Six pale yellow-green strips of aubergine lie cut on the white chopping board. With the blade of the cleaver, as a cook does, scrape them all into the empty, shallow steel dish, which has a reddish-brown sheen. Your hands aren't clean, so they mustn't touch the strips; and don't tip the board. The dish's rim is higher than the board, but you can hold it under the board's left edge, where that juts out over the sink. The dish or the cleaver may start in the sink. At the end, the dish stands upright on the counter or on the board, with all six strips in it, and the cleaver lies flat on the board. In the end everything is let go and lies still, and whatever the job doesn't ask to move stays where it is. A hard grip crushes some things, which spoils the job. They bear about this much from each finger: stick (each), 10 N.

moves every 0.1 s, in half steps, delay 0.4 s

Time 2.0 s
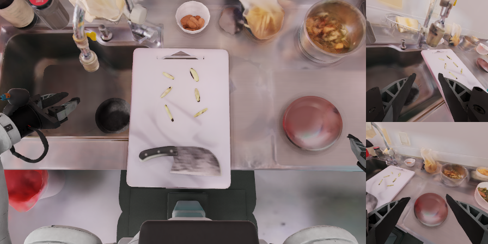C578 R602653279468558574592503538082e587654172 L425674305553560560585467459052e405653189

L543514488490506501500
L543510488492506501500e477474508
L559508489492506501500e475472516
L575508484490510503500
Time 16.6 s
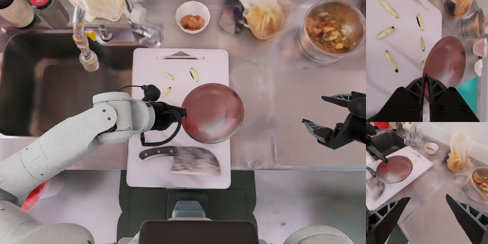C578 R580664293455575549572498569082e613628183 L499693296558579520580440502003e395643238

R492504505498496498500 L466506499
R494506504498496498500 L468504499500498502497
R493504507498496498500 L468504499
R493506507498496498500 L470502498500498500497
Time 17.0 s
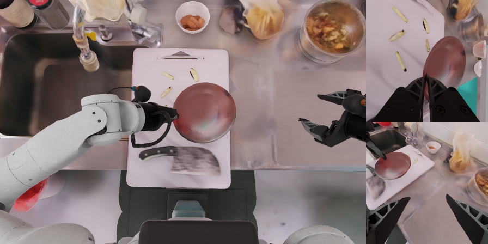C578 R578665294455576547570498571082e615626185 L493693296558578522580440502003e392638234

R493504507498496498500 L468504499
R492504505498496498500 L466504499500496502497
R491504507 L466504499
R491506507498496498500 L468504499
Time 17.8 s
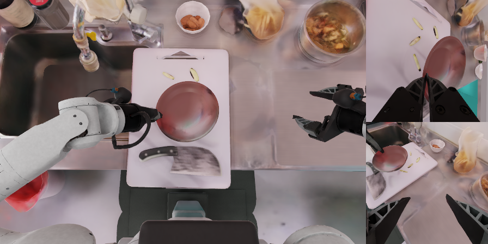C578 R574667297454578542566498575082e618622191 L481693296558578524580440505003e386628227

R493506507 L464506499500496502497
R490506505498496498500 L464506499
R492506505498496498500 L464504499500498500497
R493504507498496498500 L464504501
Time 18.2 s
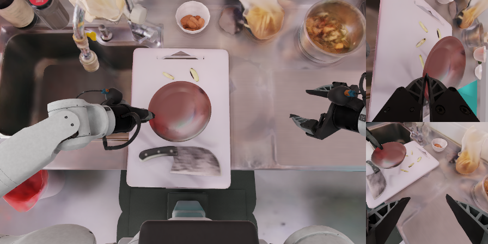C578 R573668298454579540564498577082e620619194 L475693296558577526579439505003e384622224

R496502504 L476506500
R494502504498498500500 L478506500500496502497
R492504505498496498500 L472506500
R493506507 L466508499
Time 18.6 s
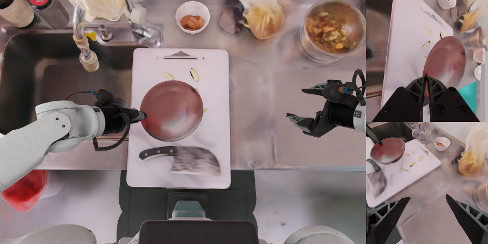C578 R571669299454581537562499579082e621618197 L469693296558577527578438506003e382616222

R493506507498496498500 L464510499
R493506507 L466510499498498500497
R493504507498496498500 L466510499
R492504505498496498500 L464508499498496502497
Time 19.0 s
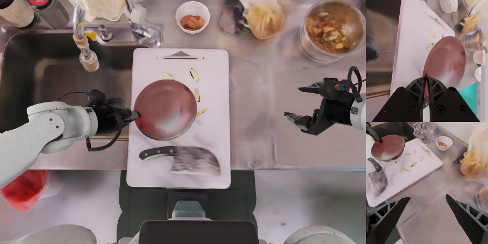C578 R569670299454581535560499580082e622616200 L465693297558576528578438507003e382612220

R490504505498496498500 L464508499
R493506507498496498500 L466510499
R493506507 L466512499498498500497
R493504507498496498500 L466512499
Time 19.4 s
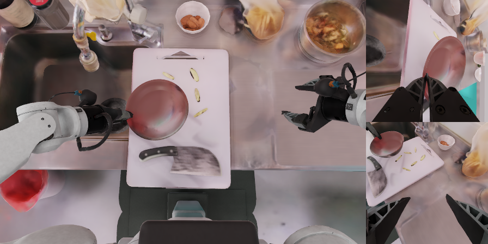C578 R568671301454582533558500582082e622615203 L459694297558576529578438508003e381608219

R492504505 L466514499
R490506505498496498500 L466514501496498500497
R490506505498496498500 L466512501
R493506507498494498500 L466512501
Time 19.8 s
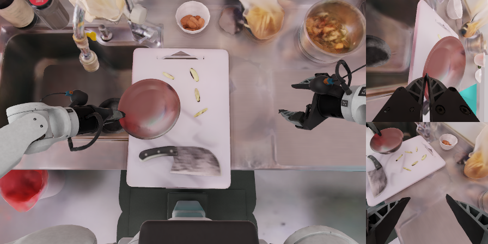C578 R566671302454583531556500583082e623613207 L453695297558576529577437509003e381605218

R495506506 L468512499498498502497
R492506505498496498500 L466512499496496500497
R490506505 L466512499
R492506505498496498500 L466514501
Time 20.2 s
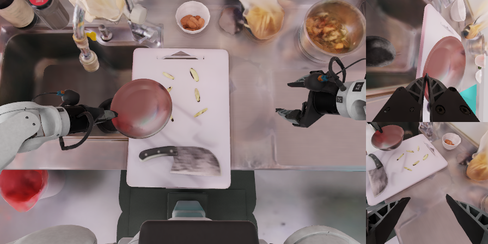C578 R564672303454584528553500585082e623611211 L447696298558576529577437510003e381604217

R492506505 L468514499496498500497
R492506505498496498500 L468514499
R492506505498496498500 L468514501
R492506505498496498500 L468512501496498500497
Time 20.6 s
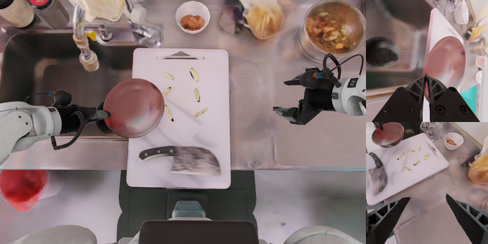C578 R562673304455585526551500586082e624610214 L441698298558576529576437512003e381603217

R492506505498496498500 L468512501
R492506505498496498500 L470512500
R492508505498496498500 L470514498496498500497
R493508507498496498500 L470514498
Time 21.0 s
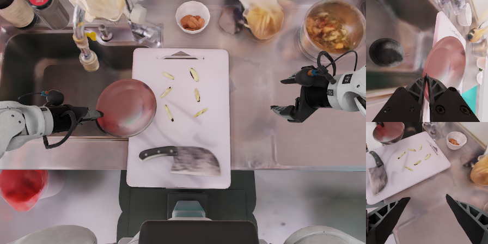C578 R561674305455586524548501588082e623608218 L435699299558576528576437514003e381603217

R493506507498496498500 L468514501
R492506505498496498500 L470514500496498498497
R490506505 L470514500
R490506505498496498500 L470514500
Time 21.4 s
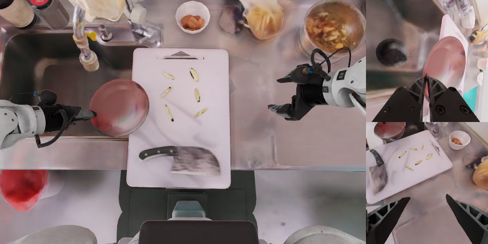C578 R559675306455587521545501589082e623606221 L430701299558576528576437515003e381604217

R492506505 L470512500
R492506505496496498500 L472516502496498502497
R493508507496496498500 L474520506
R490506505498496498500 L475520508
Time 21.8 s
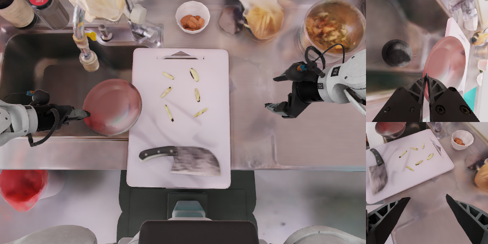C578 R557676308456588519543502590082e623604225 L424703300559576527575436517003e381606218

R490506505498496498500 L475518510
R491506507498494498500 L477518510498498502497
R493508507498496498500 L477518510
R492508505496496498500 L475518510
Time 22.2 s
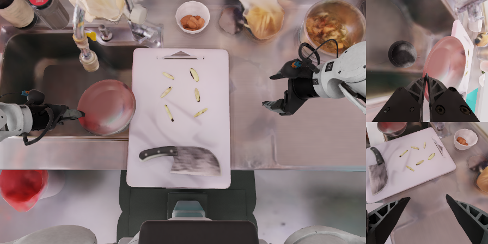C578 R555677309456589516540503591082e622603230 L419706300558577526576437518003e381609219

R494506502 L484512505
R496504502 L491514509498498504497
R494504502498498498500 L491518511
R494504502 L489518511500500502497e504530502
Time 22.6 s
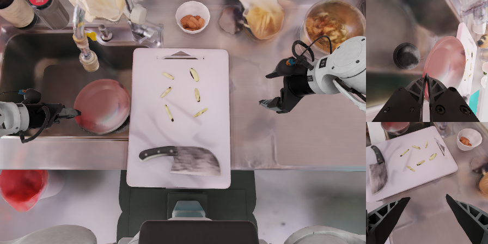C578 R553678310457589514537504593082e621601234 L414709302557578526576438519003e382613220

R494504502500496498500 L489518511500500504497e504528500
R496504504 L492522503
R496504502 L492520501
R496502502498498500500 L492514505500498502497
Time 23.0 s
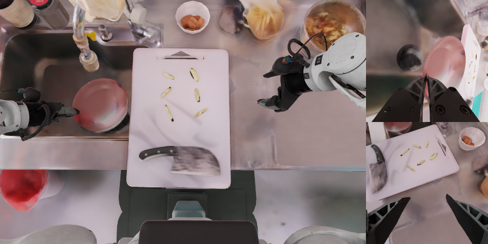C578 R552678311458590512536505593082e620600236 L412712304556579526577439519003e382616221

R496502502e493488513 L493512509
R498502502 L493512507
R500502504500498498500 L494512504498500502497
R498502504 L494510504
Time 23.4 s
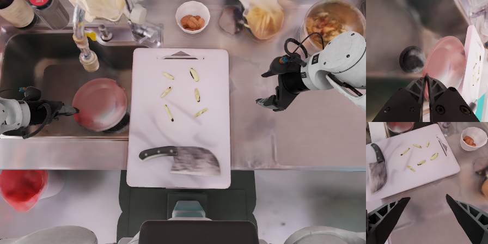C578 R551679311458590511534504594082e619600238 L410715306554580526578441520003e383621222

L494508504
R498502500 L494508502500498502497e500496506
L496508502e498492506
R498502500498498498500 L494506500
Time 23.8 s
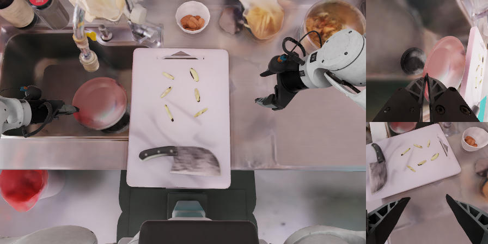C578 R551679312458590510533505594082e618598240 L410717307553580526579441520003e384623222

R498502502 L494504504
L494506502
L496508500500500502497
R498502500 L496508500
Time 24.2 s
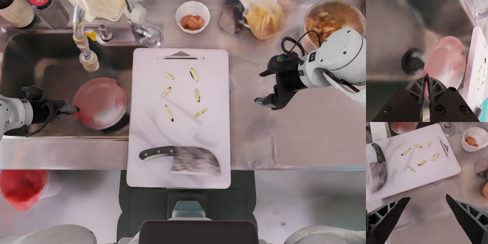C578 R550679312458590509532505595082e618598240 L409719308553581526579442520003e384623224

L496508500
L496508500
R498502502 L496508500498500502497
L496508500
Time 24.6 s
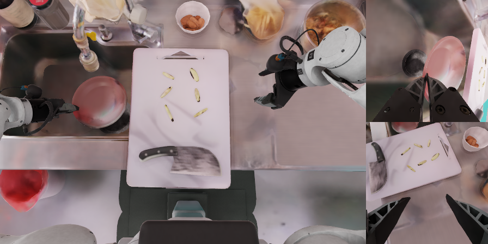C578 R550680312459591509532505595082e617598241 L409719309552581527579442520003e384624224

L496508500
R498500502 L496508498e499492508
L498508498e499490508
L492500501
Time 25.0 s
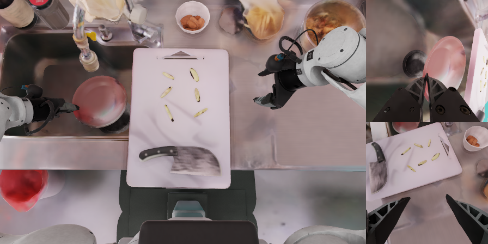C578 R550680312459591508532506595082e617598242 L408720309552581527580443520003e384625225

L494498502
L496502498
L496502498
L496502498
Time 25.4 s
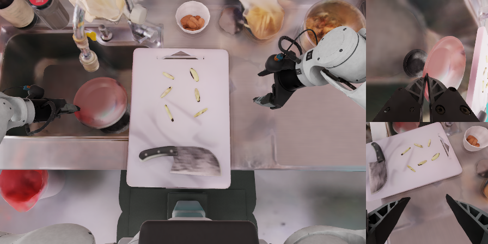C578 R550680312459591508532506595082e617598242 L408721309552582526580443520003e384624226

hold
hold
hold
R496500500498498500500e496496506
R484500501498496498500e489492519
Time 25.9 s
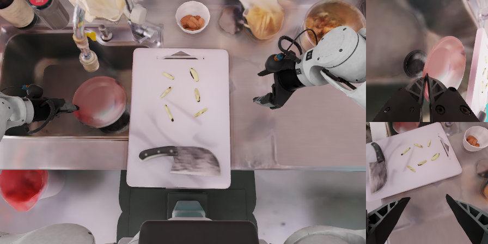C578 R550680312459591508532506595082e617597243 L408721309551582527580443520003e384624226

R468500501496494496500e481484534
R452502500494492495500e470478549
R440502499491490493500e459472560
R427504494489488491500e445468569
R419508488489486489500e432466574
R412512483489484487500e418464575
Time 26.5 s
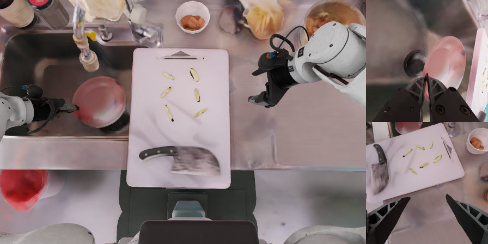C578 R544680313460591505529508595082e614595248 L408721309551582527580443520003e384624226

R410514475489484483500e405466572
R409518465488484481500e393468567
R408522455488484481500e382470560
R414528449490484477500e375474548
